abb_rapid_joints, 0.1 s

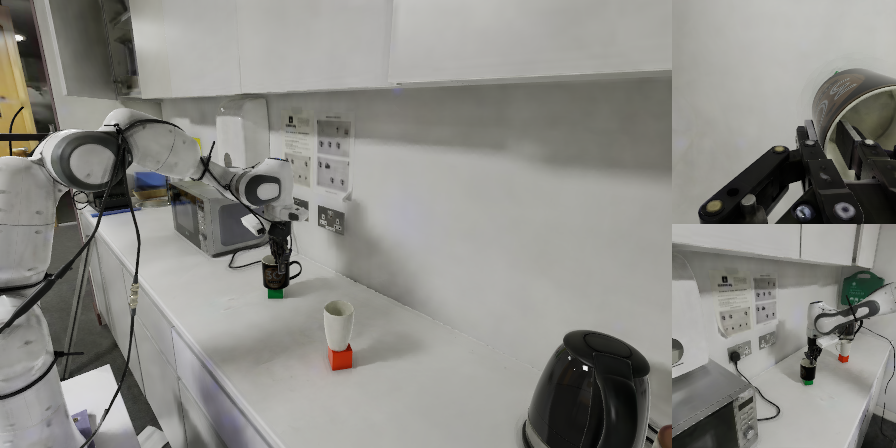R joints 6 15 0 -102 0 117 16, 621 57 115, -2 -1 -100, 18 98 -1, 22. Camera 87 -786 577, 64 70 -30, 74 -67 3
MoveAbsJ [5.7,15.3,-0.4,-102.5,0.1,116.6,16.3], vmax, fine, tool0;
g_MoveTo 21.9;

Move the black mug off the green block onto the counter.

MoveAbsJ [5.6,14.4,-0.4,-104.6,0.1,119.2,16.1], vmax, fine, tool0;
g_MoveTo 0.6;
